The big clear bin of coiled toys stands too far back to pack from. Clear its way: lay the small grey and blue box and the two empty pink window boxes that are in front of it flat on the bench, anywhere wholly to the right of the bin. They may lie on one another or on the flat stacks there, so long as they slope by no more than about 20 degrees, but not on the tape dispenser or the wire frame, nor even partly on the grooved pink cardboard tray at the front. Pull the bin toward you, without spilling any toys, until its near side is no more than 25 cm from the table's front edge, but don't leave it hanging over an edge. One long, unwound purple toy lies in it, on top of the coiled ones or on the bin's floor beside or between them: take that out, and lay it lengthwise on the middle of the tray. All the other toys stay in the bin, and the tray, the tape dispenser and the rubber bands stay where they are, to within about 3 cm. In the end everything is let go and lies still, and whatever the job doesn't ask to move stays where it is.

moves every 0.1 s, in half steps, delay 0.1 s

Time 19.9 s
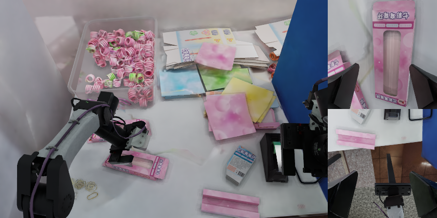C552 R567639315499587549600504494087 L462696352558581491470511405086

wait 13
L498512498498500502500
L499524494496500501500
L497536492492500503500
L497546490490500503500
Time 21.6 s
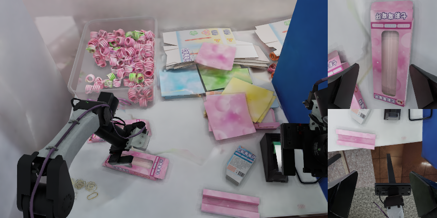C552 R567639315499587549600504494087 L462697352558581490470510405086

L497550492490500503500
L497546492490500503500
L499536496494500501500
L498530498496500501500
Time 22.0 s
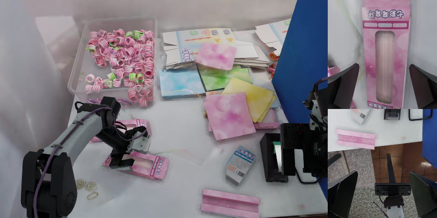C552 R567639315499587549600504494087 L462702350557581486470504405086

L498528498496500501500
L500528500
L500528500496500501500
L500526500
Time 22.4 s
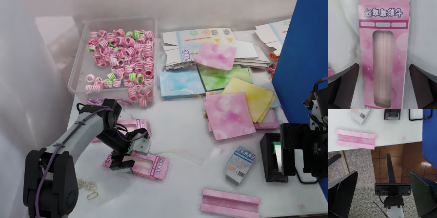C552 R567639315499587549600504494087 L462704350557581484470502405086

L500524500
L500520500498500502500
L500518502
L500518502
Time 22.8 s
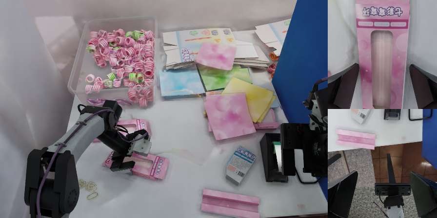C552 R567639315499587549600504494087 L462706349556581483470500405086

L500514502
L499510504
L499510504500500500494
L499508504500500500494
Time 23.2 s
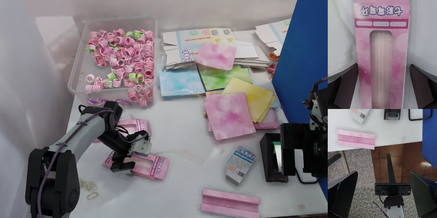C552 R567639315499587549600504494087 L462707349556581482470500405086

L499506504502500500488
L501502504502500500488
L501502504502500500494
L501502504502500500494
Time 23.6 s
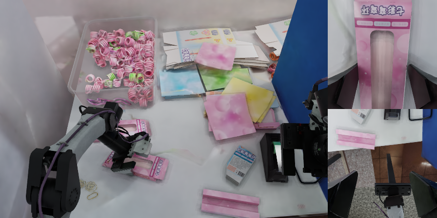C552 R567639315499587549600504494087 L462707349556581482470499405081

L499502504502500500494
L499500504502500500504
L499500504
L499502504
L499500504
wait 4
L502478502
L502454502502496500500
L514430504502484500500
L522410499500470500500
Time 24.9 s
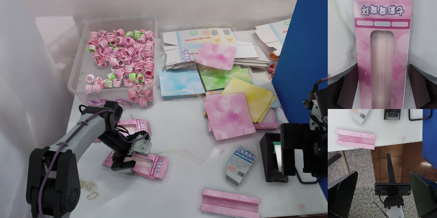C552 R567639315499587549600504494087 L462707350557581483471500404081

L535394495500458500500
L545380494502450500500
L564392489500448500500
L577414487498446500500
